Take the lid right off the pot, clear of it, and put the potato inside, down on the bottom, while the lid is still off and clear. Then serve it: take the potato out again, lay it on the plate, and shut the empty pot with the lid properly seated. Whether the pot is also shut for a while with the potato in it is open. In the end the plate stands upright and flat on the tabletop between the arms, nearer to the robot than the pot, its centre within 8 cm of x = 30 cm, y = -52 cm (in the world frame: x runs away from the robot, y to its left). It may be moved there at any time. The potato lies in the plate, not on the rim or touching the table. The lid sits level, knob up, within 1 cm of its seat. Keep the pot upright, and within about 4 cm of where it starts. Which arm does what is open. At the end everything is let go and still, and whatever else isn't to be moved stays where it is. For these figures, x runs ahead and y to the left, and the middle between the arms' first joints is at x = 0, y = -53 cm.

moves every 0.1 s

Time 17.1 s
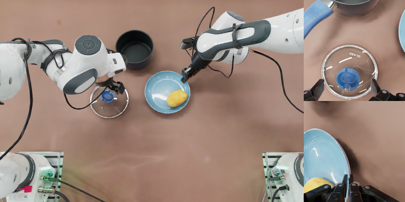C571 R531756355458586470570551550004e616617313 L452739340498600503592503461085e390597273

R468492471 L495492492497502500500
R475492478 L495493492496502500500
R486492488 L496494492496501500500
R493492494 L496496492496501499500
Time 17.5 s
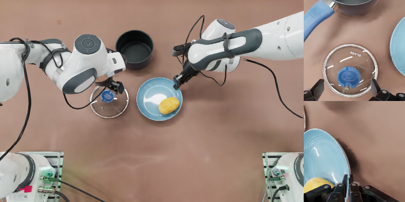C571 R523756348459586471570551551004e613617311 L451737340498600503592504461085e389596272

R497493498 L497497493497501499500
R498493499 L497497493497502499500
R498493499 L497498493497502499500
R498493499 L496498494497502500500
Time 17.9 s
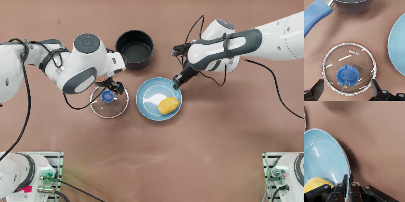C571 R523756349459586471570551550004e612617311 L452737339498600502592502461085e389596271

R499494499 L496498497
R500495498 L497499499
R501498498
R502500499
